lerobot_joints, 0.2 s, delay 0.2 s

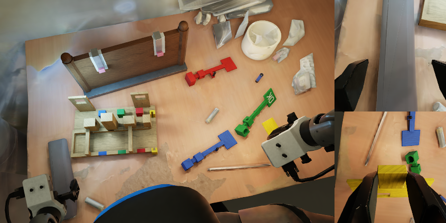R joints 62 -68 -61 -30 14 -12 75, 105 -281 141, 11 22 -97, 99 7 13, 28. L joints 7 50 14 -36 -67 60 25, 234 216 36, 65 -9 -75, -12 -99 1, 73. Camera 90 -14 687, 32 -14 -94, -40 -92 0
{"right_j1.pos": 61.6, "right_j2.pos": -67.9, "right_j3.pos": -60.8, "right_j4.pos": -29.7, "right_j5.pos": 13.7, "right_j6.pos": -11.8, "right_j7.pos": 75.4, "right_grip.pos": 35, "left_j1.pos": 7.4, "left_j2.pos": 50.1, "left_j3.pos": 13.6, "left_j4.pos": -35.7, "left_j5.pos": -67.4, "left_j6.pos": 60.4, "left_j7.pos": 24.9, "left_grip.pos": 89}

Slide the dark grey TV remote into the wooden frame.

{"right_j1.pos": 62.2, "right_j2.pos": -70.5, "right_j3.pos": -49.9, "right_j4.pos": -20.0, "right_j5.pos": -5.4, "right_j6.pos": -19.5, "right_j7.pos": 63.8, "right_grip.pos": 0, "left_j1.pos": 7.4, "left_j2.pos": 50.1, "left_j3.pos": 13.6, "left_j4.pos": -35.7, "left_j5.pos": -67.4, "left_j6.pos": 60.4, "left_j7.pos": 24.9, "left_grip.pos": 89}
